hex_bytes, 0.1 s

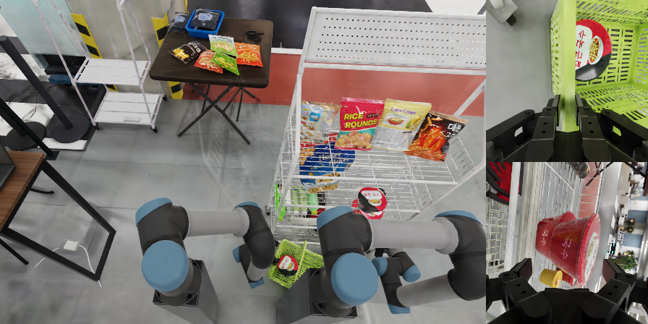R 730 1347 514, -9 42 90, -11 -91 41, 84. L 209 1661 409, 34 93 -17, 83 -38 -41, 17. Camera 1849, 2 83 56, 100 -2 0

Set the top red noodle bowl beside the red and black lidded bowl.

8047F680980580780B005800800800800800800FF6
